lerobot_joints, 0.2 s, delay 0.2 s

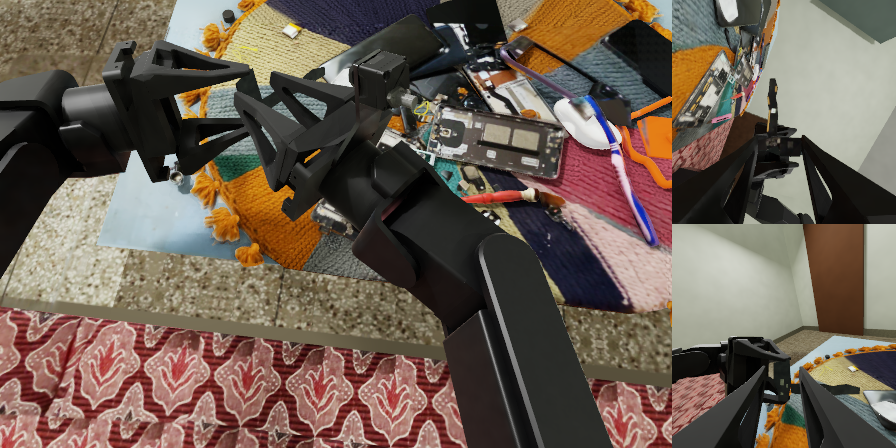R joints -24 4 12 -56 -20 43 -6, 550 -16 163, 66 75 10, 74 -62 -27, 37. L joints 37 1 -4 39 98 10 -74, 558 6 146, 22 -98 -2, 42 7 91, 48. Camera 331 -86 452, 35 2 -94, 3 -100 -1
{"right_j1.pos": -24.3, "right_j2.pos": 3.6, "right_j3.pos": 12.2, "right_j4.pos": -55.8, "right_j5.pos": -19.9, "right_j6.pos": 43.2, "right_j7.pos": -6.2, "right_grip.pos": 37, "left_j1.pos": 37.2, "left_j2.pos": 1.1, "left_j3.pos": -4.5, "left_j4.pos": 38.5, "left_j5.pos": 97.7, "left_j6.pos": 9.8, "left_j7.pos": -73.6, "left_grip.pos": 48}

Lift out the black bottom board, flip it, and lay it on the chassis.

{"right_j1.pos": -25.6, "right_j2.pos": 3.0, "right_j3.pos": 12.9, "right_j4.pos": -54.2, "right_j5.pos": -19.0, "right_j6.pos": 42.8, "right_j7.pos": -6.4, "right_grip.pos": 38, "left_j1.pos": 37.3, "left_j2.pos": 1.1, "left_j3.pos": -4.5, "left_j4.pos": 38.5, "left_j5.pos": 97.7, "left_j6.pos": 9.8, "left_j7.pos": -73.6, "left_grip.pos": 45}
